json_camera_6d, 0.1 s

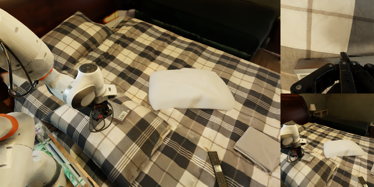R -191 122 891, 1 65 76, -85 -39 35, 0. Camera 1230, 0 -64 -77
{"arm": {"position": [-0.191, 0.122, 0.891], "rotation": [-0.522, 0.652, -0.550, -0.853, -0.390, 0.347], "gripper": 0.000}}

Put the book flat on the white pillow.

{"arm": {"position": [-0.199, 0.126, 0.908], "rotation": [-0.513, 0.657, -0.552, -0.858, -0.399, 0.323], "gripper": 0.000}}
